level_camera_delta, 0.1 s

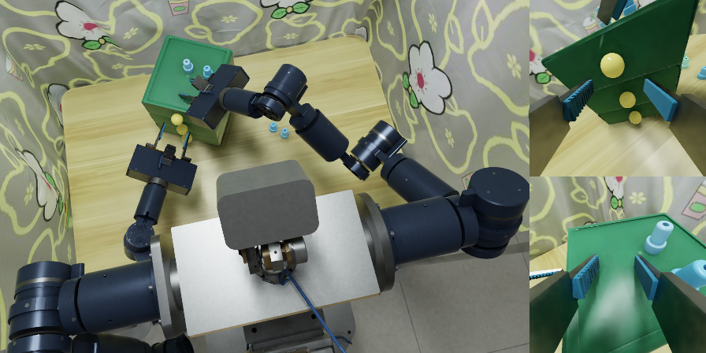R -198 980 495, -69 57 44, 54 0 84, 43. L -242 1047 400, 15 28 95, 90 35 -25, 63. Camera 1227, 0 97 26, 100 0 0

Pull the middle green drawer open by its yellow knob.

R500500500500500500499 L496525490489499479499
